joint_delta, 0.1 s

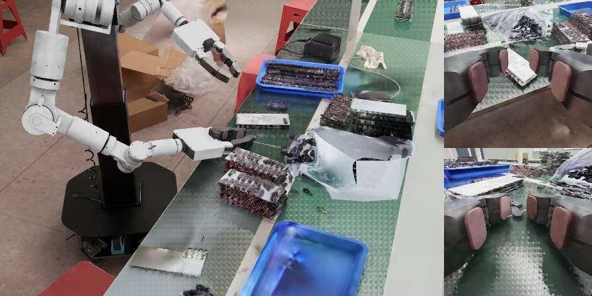R joints 74 -71 -89 -72 138 36 -129, 519 -354 19, 88 41 -22, 42 -91 -3, 37. L joints -81 -102 160 -114 28 60 -13, 491 -156 171, 58 -67 -46, -76 -64 -4, 46. Torso joints 330. Base. Camera 202 -2036 1131, 11 82 -56, 99 -13 0

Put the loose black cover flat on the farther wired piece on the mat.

R500500500502500501498485 L500500500500500500500501 B500500500
